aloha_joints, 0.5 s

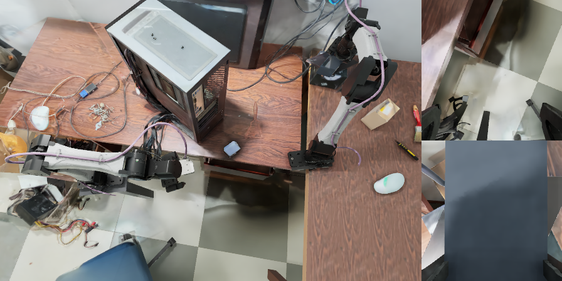R joints -19 117 105 -58 12 25, 436 -662 153, 24 -30 -92, -73 -69 3, 57. L joints -98 91 65 -40 -8 -15, -29 106 129, 8 -42 -90, -99 -15 -2, 89. Camera -192 -10 959, 32 -2 -95, -10 -99 -1
[-1.713, 1.581, 1.135, -0.697, -0.140, -0.253, 0.99, -0.335, 2.048, 1.835, -1.017, 0.207, 0.440, 0.64]

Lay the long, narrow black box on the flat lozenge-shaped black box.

[-1.719, 1.533, 1.155, -0.606, -0.138, -0.248, 1.00, -0.324, 1.991, 1.835, -0.980, 0.238, 0.451, 0.18]
